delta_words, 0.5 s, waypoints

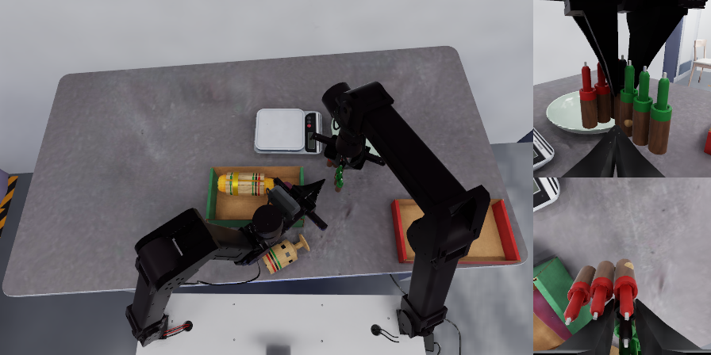R 144 729 354, 0 100 -1, 90 0 -44, 16. L 93 750 314, 74 -1 67, 67 0 -74, 0. Camera 878, -5 91 41, 100 5 0

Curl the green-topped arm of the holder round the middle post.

R right 1 up 1 away 4 cw 56 close 16 L right 7 away 5 tipaway 0
